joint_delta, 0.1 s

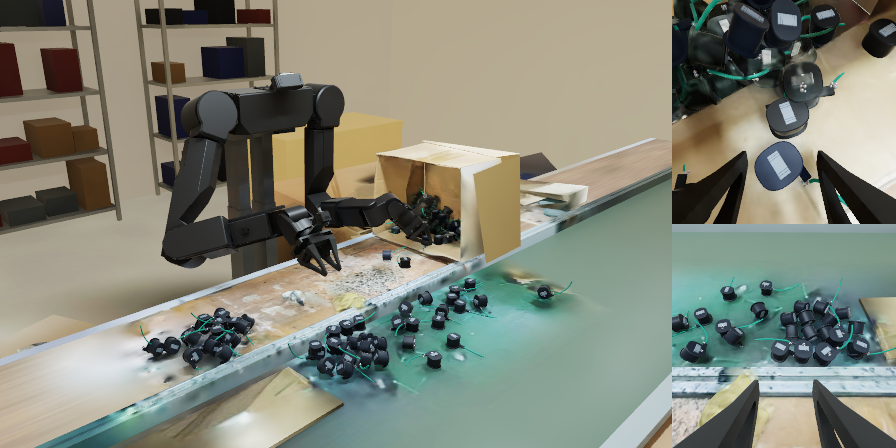R joints -19 26 44 -111 -15 -47 56, 466 -165 126, 85 0 -53, 0 -100 1, 41. L joints 1 2 0 103 -24 56 -71, 348 339 38, 36 61 -71, 86 -50 0, 54. Camera 1408 -997 700, -70 63 -34, 67 74 0

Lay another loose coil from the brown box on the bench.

R500500500500500500500501 L500500499500500500500498
